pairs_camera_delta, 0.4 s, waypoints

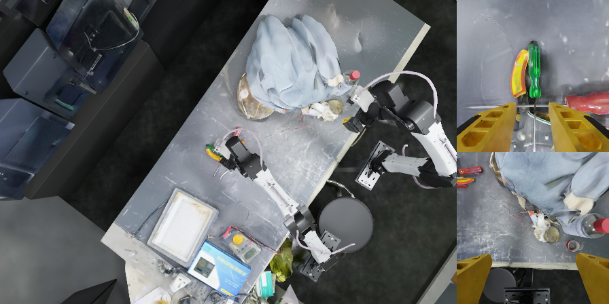R 431 -148 1069, -38 -18 91, 55 -83 7, 94. L -14 14 1307, -49 -10 87, 52 -83 20, 36. Camera 1356, 0 -6 -100

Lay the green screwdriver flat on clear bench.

R: position x=+0 y=+0 z=+0 | L: position x=-13 y=-9 z=+19 rotation rx=+0.2 ry=-0.4 rz=-0.7 grip=-1
